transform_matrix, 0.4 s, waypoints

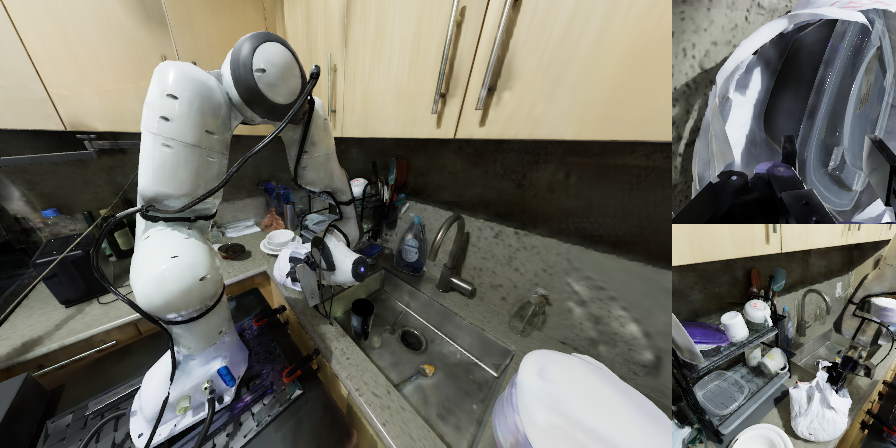R 138 -353 72, 84 -2 -55, 55 1 84, 38. Camera -402 -12 579, 66 -62 -41, -68 -74 2
matrix: 0.008 0.549 0.836 0.138 1.000 0.011 -0.017 -0.353 -0.018 0.836 -0.549 0.072; gripper: 0.038

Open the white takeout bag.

matrix: -0.011 0.417 0.909 0.130 1.000 0.003 0.010 -0.357 0.002 0.909 -0.417 0.057; gripper: 0.035
